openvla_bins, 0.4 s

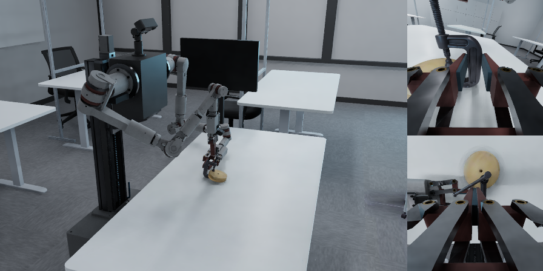R 46 80 1908, 1 94 34, -34 32 -88, 0. L 17 150 1935, -37 42 -83, -92 -30 26, 21. Camera 865, 0 -94 -34

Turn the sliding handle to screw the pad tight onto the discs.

145 130 132 128 128 128 0 128 128 128 128 128 128 0
